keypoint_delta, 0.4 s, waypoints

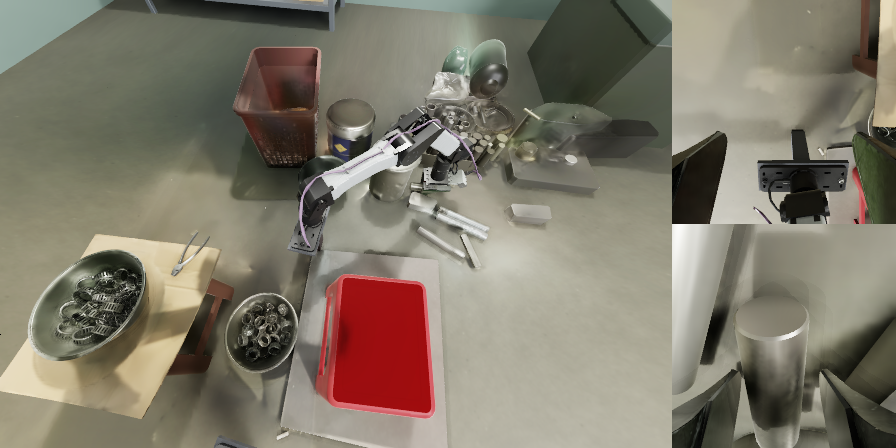R 372 795 598, 14 99 3, -16 6 -99, 53. L -492 301 -240, -45 89 12, 24 -1 97, 87. Camera 811, 0 88 47, 100 0 0

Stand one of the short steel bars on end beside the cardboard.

R499507500501499499502500508 L500500500
